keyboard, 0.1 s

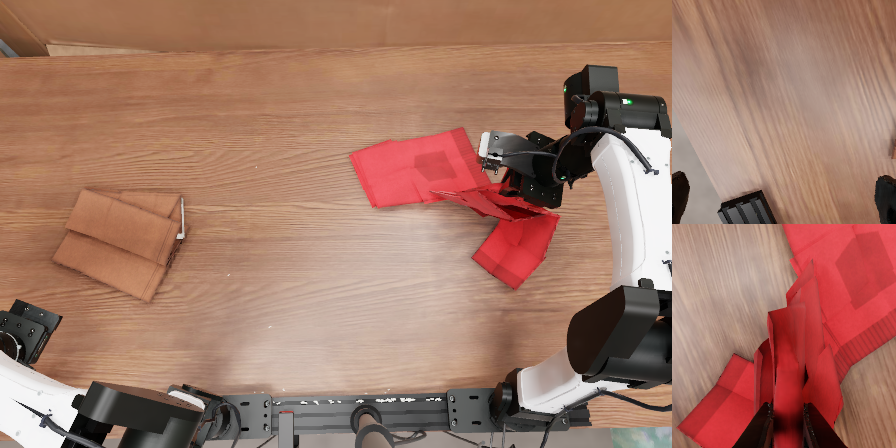R 273 716 311, -29 95 9, 26 -2 97, 11. L -455 736 51, -16 99 6, 34 0 94, 90. Camera 906, 0 94 33, 100 0 0

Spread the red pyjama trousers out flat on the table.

R> d15 f11 s3 x11
